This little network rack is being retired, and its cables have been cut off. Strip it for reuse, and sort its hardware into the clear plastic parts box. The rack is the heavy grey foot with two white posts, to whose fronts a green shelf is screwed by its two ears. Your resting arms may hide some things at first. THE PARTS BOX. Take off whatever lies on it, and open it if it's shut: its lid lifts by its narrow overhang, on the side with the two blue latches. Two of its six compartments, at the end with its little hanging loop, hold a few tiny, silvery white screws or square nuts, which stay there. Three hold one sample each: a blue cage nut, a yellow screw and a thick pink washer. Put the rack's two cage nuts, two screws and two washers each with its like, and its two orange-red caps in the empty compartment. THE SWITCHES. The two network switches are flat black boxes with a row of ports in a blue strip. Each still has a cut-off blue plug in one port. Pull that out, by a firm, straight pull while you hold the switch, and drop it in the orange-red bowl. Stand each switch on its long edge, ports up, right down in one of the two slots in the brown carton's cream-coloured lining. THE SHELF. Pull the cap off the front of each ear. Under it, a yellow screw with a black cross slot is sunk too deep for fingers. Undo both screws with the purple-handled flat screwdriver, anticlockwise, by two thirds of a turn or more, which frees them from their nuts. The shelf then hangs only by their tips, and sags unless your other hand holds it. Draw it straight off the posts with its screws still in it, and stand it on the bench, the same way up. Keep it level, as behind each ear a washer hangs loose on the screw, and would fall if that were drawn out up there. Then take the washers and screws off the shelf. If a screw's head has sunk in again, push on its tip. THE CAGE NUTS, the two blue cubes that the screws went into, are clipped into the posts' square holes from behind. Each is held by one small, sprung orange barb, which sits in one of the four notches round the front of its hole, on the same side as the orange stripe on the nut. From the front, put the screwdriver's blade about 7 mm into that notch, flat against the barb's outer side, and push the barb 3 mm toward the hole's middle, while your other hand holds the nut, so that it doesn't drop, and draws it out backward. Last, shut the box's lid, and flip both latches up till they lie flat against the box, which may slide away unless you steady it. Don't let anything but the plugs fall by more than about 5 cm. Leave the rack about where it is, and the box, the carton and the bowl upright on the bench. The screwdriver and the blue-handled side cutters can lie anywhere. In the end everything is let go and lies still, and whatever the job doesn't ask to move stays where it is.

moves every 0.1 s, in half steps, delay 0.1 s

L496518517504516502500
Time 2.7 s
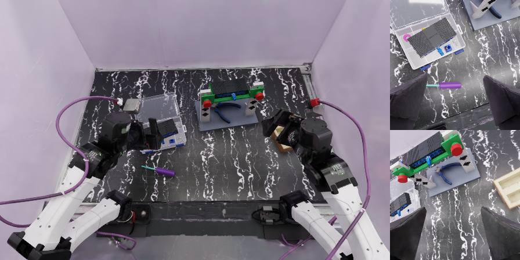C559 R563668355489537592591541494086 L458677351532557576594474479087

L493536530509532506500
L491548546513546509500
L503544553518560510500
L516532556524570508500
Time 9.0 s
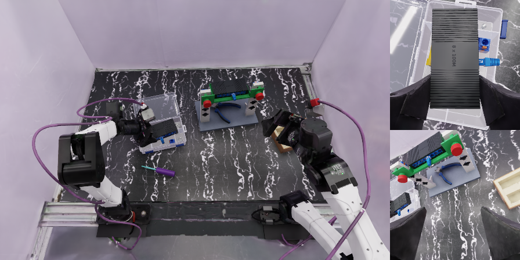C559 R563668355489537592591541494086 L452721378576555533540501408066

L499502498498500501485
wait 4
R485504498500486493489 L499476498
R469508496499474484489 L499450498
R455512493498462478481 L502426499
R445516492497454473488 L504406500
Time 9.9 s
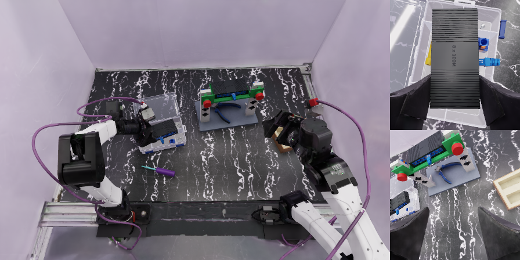C559 R562668355487537592592538498075 L452720377576557532540498408066

R443516491498450471481 L523392499507500496490
R443512491500448469488 L541388498507498493490
R444508490502450473480 L566404492500494488490
R448502488503452475487 L580418488492490484490
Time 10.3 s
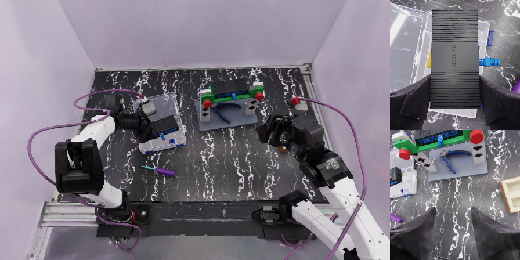C559 R554672354473543586595526517054 L455710375575558531540497408066

R456494490504460481491 L571434496492486484490
R458490489504460481488 L572438502493484481490
R458490489504460481489 L575436507495480482490
R460492490504464483492 L569438508500482481490
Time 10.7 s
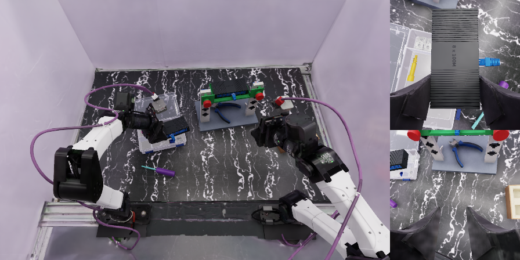C559 R548674353463547580593517533037 L466706371576559527543485411066

R460494490503462482492 L577438506499482479490
R459494488504462481493 L577438506498480478490
R462490489504464483494 L570446506497482481490
R462492489504464483500 L577444501496482479490
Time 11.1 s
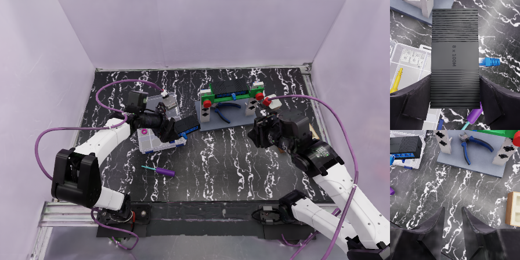C559 R543675352455552573588509547026 L478702369577558527547476415066

R465492489505466485500 L580442504495482477490
R469492489504470488500 L574440508499482477490
R472490489504472491500 L579436509498482475490
R477488491505476492500 L583434511498480475490
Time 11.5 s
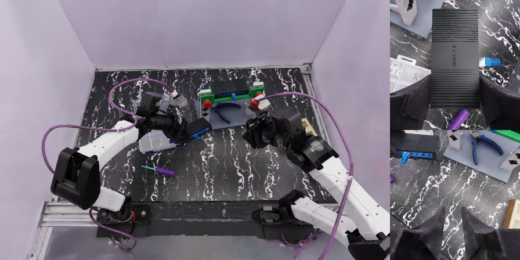C559 R539677351450556566581503558026 L489700365578557526551466421066

R480486491504480495500 L576436516499482477490
R483486492503484498500 L585432515498482475490
R487484491504488500500 L590428519497482473490
R489482493504490500500 L585426522502482473490
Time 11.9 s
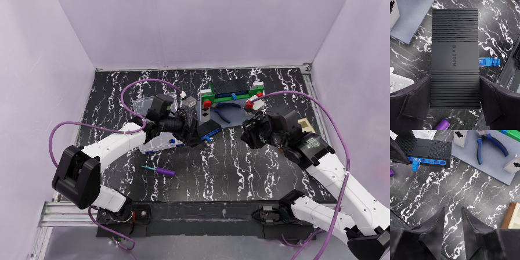C559 R538678351449558563578500563026 L499699361578557525554457428066

R491482494503492501500 L582424521503484472490
R491482494503492501500 L573424525503484472490
R492484495504494502500 L568424528505484473490
R495492496 L562426527507486474490
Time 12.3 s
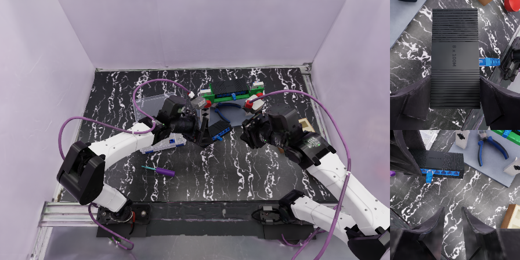C559 R537676351447558562576500565026 L508697359579556526557450434066

R498500497 L549428528511490476490
L543430527511492476490
L540430529514492477490
L541432528514494477490
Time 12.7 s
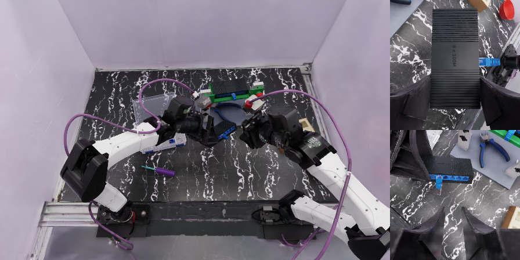C559 R536676350446557562575500566026 L513696359579555527558446439066

L542432525514494477490
L538432526515496479490
L538430526515496479490
L539428525516496476490
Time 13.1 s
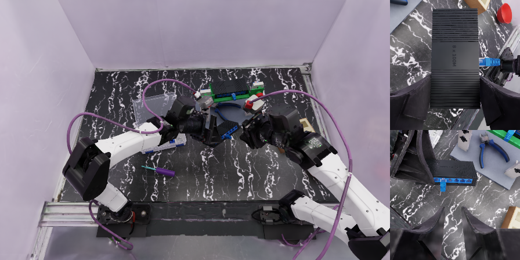C559 R536675350446557562575500566026 L516696359579555528559444442066

L535430525517496478490
L530434526517496478490
L527436528518498479490
L525436529518498479490
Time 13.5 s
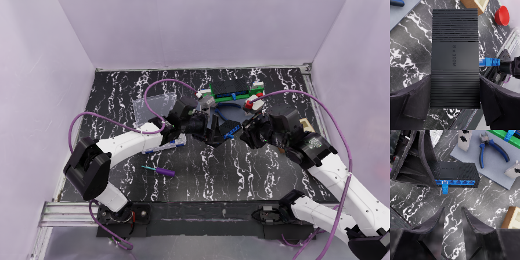C559 R536675350446557562575500566026 L517695358579554528559443443066

L524436527518498479490
L524434527518498479490
L523438526517500482490
L517450520514500484490
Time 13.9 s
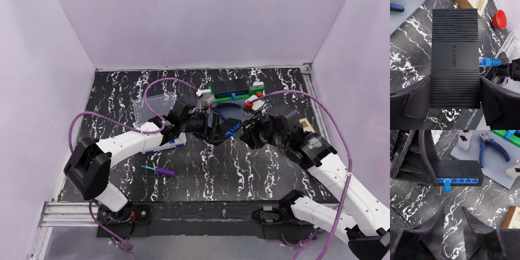C559 R536676350446557562575500566026 L519692360580551530558443442066

L510466512510500489490
L503484505506500494490
L498494501
hold
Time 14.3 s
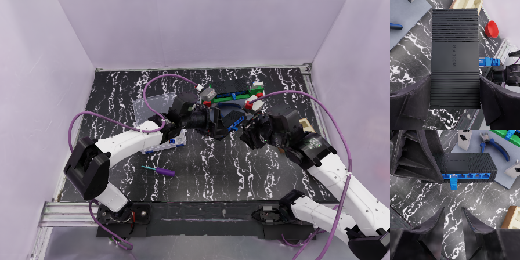C559 R536676350446557562575500566026 L521687362583545533555443439066

L496502498
L496502498
L495502496
L495502496
L497502495
L497502495
L497502495
L497502495
L497504495
L498506497
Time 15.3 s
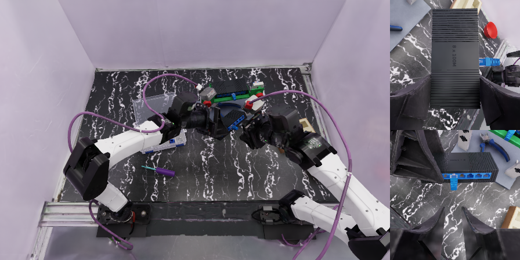C559 R536676350446557562575500566026 L521686362583544533554443438066

L498508497
L499508498
L499508498
L499506498
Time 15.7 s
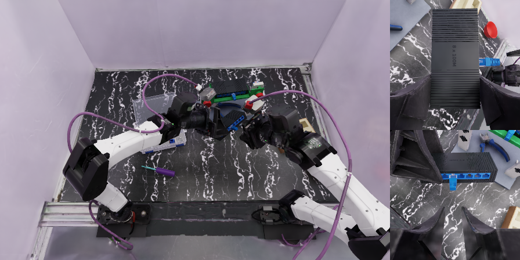C559 R536676350446557562575500566026 L521687362583544533554443439066

L500504500
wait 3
R489500509498500497500
R480498517
R478502521
R476498522
R476494522
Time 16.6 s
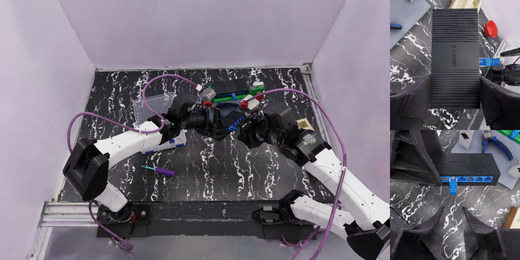C559 R534679352447560559574500567026 L521687361583545532555443439066

R478490521505500504500
R480492517
R482498516
R484498515
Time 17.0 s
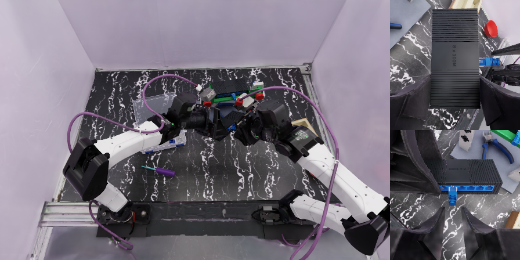C559 R532680355447561559574499567026 L521687361583545532555443439066

R482498513
R482502513
R485502510
R486506509
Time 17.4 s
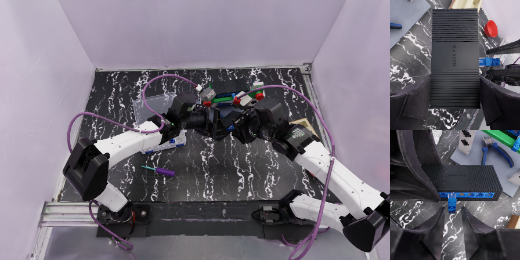C559 R530680357446559560574499567026 L521687361583545532555443439066

R486508509
R490506506
R490504504
R494500502
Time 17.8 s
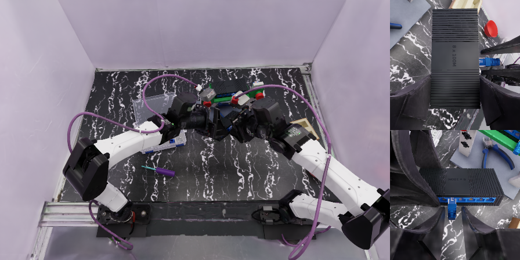C559 R529681358446559560574499567026 L521687361583545532555443439066

R494500499
R496500498
R496500498
hold
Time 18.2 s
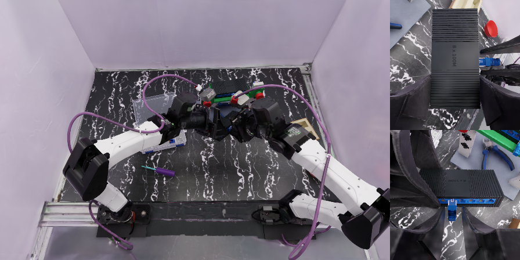C559 R529681358446559560574499567026 L521687361583545532555443439066

hold
R500500500500500500475
R500500500500500500475
R500500500500500500484
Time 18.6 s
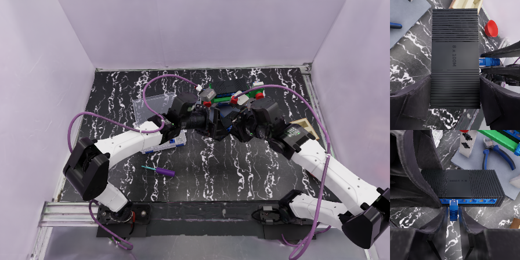C559 R528681358446559560574500567014 L521687361583545532555443439066

R500500500500500500489
R500500500500500500490
R500500500500500500490
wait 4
R507494493502502499490
R515486486
R519480478501504497490
R527474471
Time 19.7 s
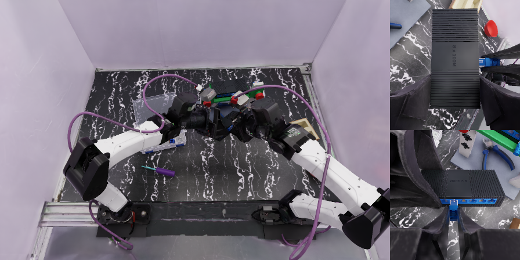C559 R529681358446559561575499567012 L521687361584545532554443439066

R531474466498504494490 L498504501
R532470465498506494490 L494506506
R537466465498506494490 L492508510500494504490
R539464464498506494490 L488512515500492504490
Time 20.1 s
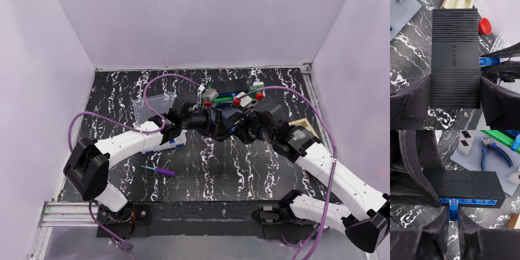C559 R530679355448559562575498566012 L523685359586542528549441436066

R542462462498506494490 L485516517500490507490
R543462459498508494490 L481520519498488508490
R534476467498506494490 L490514506498494504490
R521490477497504495490 L504508483497506499490
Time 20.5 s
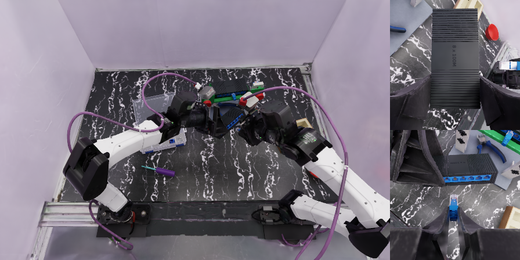C559 R534674351450559564577496564012 L520686364582545536557444440066

R514496489497502495490 L511504476496510498490
R511494491 L509504477496510498490
R507492493 L510500479498510497490
R507490496 L509500480498510497490
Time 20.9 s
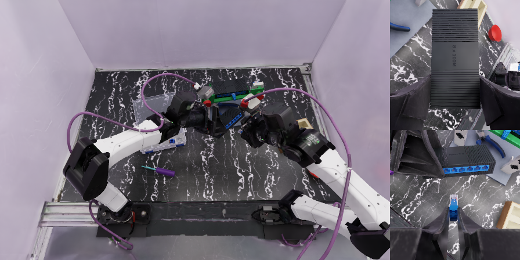C559 R536674350452561563577496563012 L519687364581546536558444441066

R505488497 L508498486499508498490
R503490498 L506494491
R503494498 L504494500
L502494503
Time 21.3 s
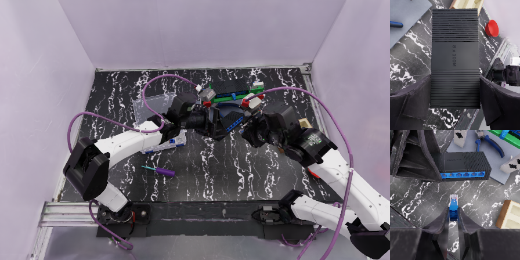C559 R536673349452561563577496563012 L520688362583546532555443439066

L500494504
L500494504
L500494504
L500494504
L500494504
L500494504
L500494504
L500494504
R526516500497510499490 L500494504
R553530497493518500490 L500494504
R572542495492524498490 L500494504
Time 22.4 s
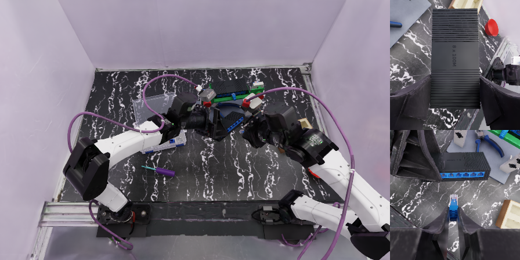C559 R538673349452560564578496562012 L520688361583546532555443439066

R585556492487528499490 L500496504
R581562486486526497490 L499496503
R579564486485524498490
R576564482483522499490
